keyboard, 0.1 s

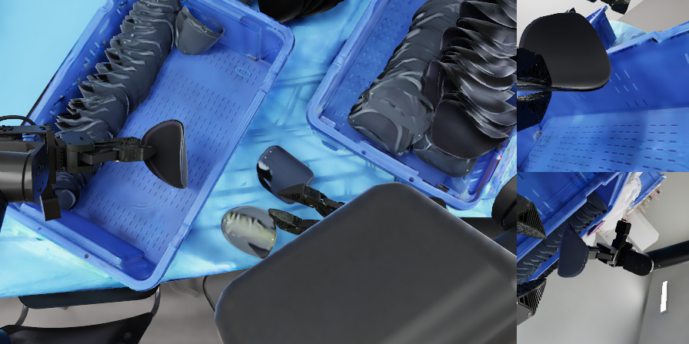R 33 778 70, -93 -12 35, 32 -74 59, 50. L -220 787 180, 82 54 17, -55 67 50, 8. Camera 996, 0 99 16, 100 0 0

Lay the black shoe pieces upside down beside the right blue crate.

R> a4 r5 w6 k3 e1 j3 L> d5 r8 w3 i1 q1 l2 x8
